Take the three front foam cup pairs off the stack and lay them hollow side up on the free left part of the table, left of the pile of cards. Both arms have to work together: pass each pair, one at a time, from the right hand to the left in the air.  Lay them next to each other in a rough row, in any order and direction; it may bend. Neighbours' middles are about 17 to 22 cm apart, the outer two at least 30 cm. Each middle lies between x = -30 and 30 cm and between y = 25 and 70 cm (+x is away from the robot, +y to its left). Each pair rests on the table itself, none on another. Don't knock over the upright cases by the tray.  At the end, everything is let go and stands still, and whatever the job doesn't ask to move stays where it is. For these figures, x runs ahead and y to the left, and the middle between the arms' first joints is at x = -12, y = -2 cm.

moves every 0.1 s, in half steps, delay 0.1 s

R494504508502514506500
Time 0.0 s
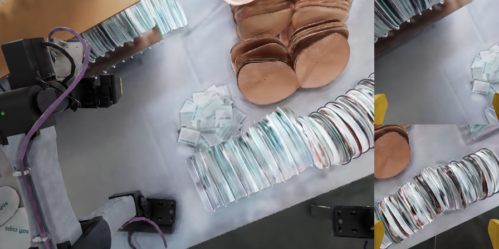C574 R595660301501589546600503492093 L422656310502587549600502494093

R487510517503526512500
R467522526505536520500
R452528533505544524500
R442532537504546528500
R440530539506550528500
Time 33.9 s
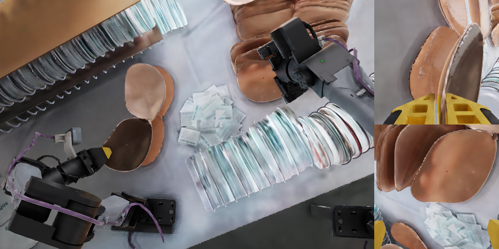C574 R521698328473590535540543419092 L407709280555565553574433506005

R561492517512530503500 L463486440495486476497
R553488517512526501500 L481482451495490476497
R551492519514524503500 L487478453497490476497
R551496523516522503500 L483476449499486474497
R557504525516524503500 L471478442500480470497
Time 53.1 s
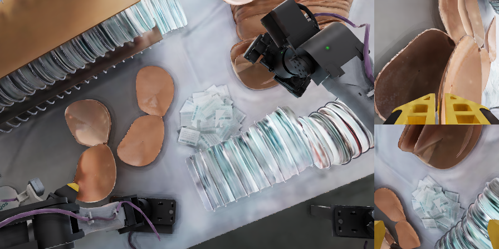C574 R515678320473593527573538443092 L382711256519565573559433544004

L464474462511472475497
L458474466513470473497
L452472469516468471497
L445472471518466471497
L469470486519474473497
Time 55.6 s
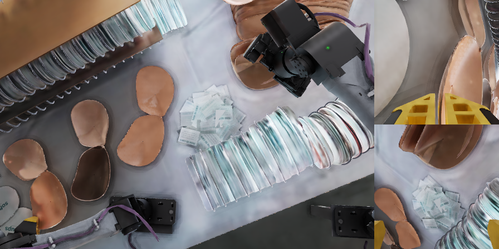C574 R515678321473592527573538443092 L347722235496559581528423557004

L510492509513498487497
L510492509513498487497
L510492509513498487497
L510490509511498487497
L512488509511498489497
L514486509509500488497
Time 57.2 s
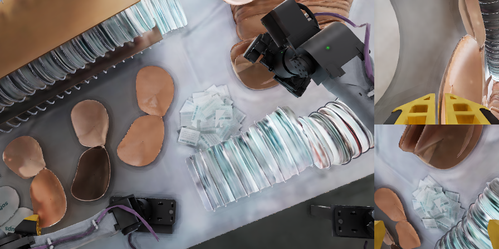C574 R515678321473592527573538443092 L349721236499554584524418553004

L490520499502502506497
L486526499504502508497
L482526497503504510497
L482522497501504512497
L482518497499502514497
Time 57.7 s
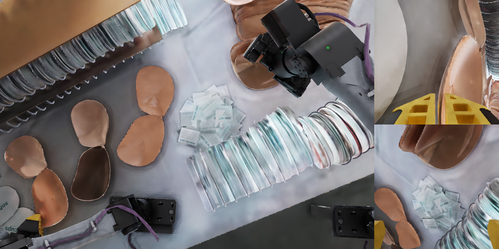C574 R515678321473592527573538443092 L347725236500551586525417550004

L488510497499502510522
L488508497497502510522
L490508497496500508516
L492508498496500506500
L494508498496500506500
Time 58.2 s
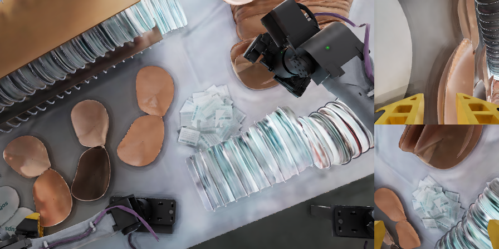C574 R515678321473593527573538443092 L347725236499550586527417549025

L494508498496502506500
L493500484496498506500
L496490468496494504500
L495472448498490504500
L498458432498486504500
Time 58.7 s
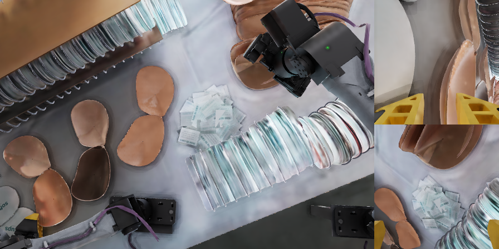C574 R515678321473593527573538443092 L345725234496551586528418550025

L503436448498478500500
L511420475500474494500
L510416497500476494500
L508418504502478494500
L506442504502484494500
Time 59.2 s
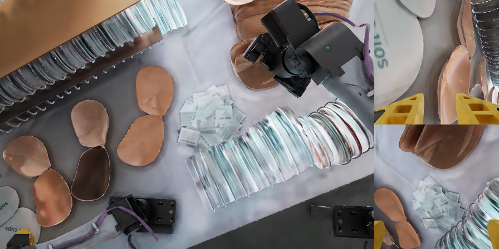C574 R515678321473593527573538443092 L344715226483553583524420556025

L508466506504490492500
L510478505504492492500
L512478505504494492500
L512480505502494492500
L512480505502496494500
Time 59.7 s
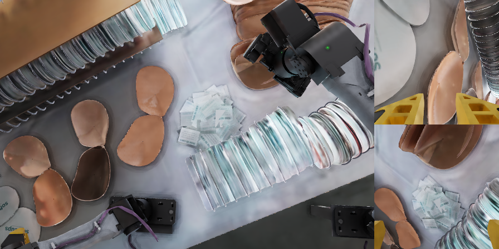C574 R515678321473593527573538443092 L344714227481552583521419555025

L510480503502496496500
L506482500
L504488500
hold
hold
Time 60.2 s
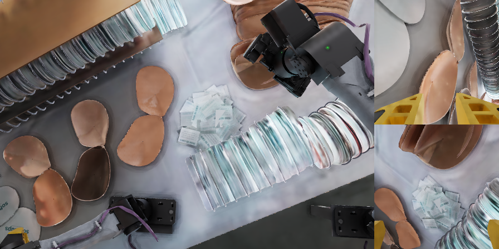C574 R515678321473593527573538443092 L345711227481552583519418555025

hold
hold
hold
hold
hold
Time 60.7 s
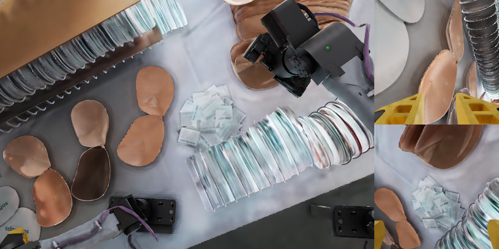C574 R515678321473593527573538443092 L345711227481552584518418555025

hold
hold
hold
hold
hold
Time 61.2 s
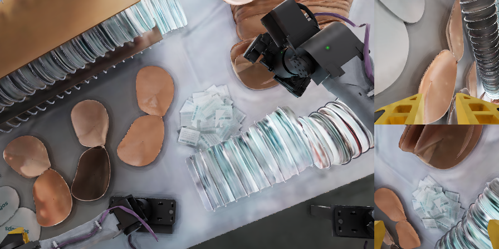C574 R515678321473593527573538443092 L345711227481552584518418555025

hold
hold
hold
hold
hold
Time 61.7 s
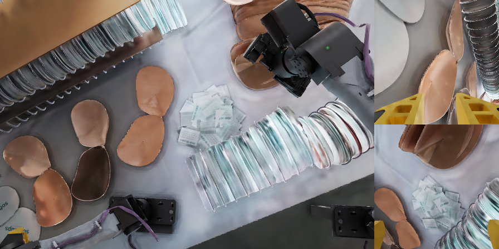C574 R515678321473593527573538443092 L345711227481552584518418555025

done
